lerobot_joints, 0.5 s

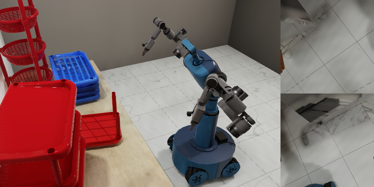R joints 81 -7 -115 95 102 41, 444 -496 203, 56 2 -83, -31 -92 -23, 68. L joints -81 12 -112 -106 114 -5, 450 491 193, 31 2 -95, -50 -85 -18, 68. Base. Camera 1079 1539 1232, -23 -79 -56, -96 28 0
{"right_j1.pos": 81.4, "right_j2.pos": -6.9, "right_j3.pos": -114.6, "right_j4.pos": 95.0, "right_j5.pos": 101.9, "right_j6.pos": 41.0, "right_grip.pos": 100, "left_j1.pos": -81.0, "left_j2.pos": 12.1, "left_j3.pos": -111.6, "left_j4.pos": -105.8, "left_j5.pos": 114.2, "left_j6.pos": -4.7, "left_grip.pos": 100, "forward.pos": 0.0, "left.pos": 0.0, "turn_left.pos": 0.0}

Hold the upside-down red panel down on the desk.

{"right_j1.pos": 81.4, "right_j2.pos": -6.9, "right_j3.pos": -114.6, "right_j4.pos": 95.0, "right_j5.pos": 101.9, "right_j6.pos": 41.0, "right_grip.pos": 100, "left_j1.pos": -81.0, "left_j2.pos": 12.1, "left_j3.pos": -111.6, "left_j4.pos": -105.8, "left_j5.pos": 114.2, "left_j6.pos": -4.7, "left_grip.pos": 100, "forward.pos": 16.6, "left.pos": 18.4, "turn_left.pos": -1.7}
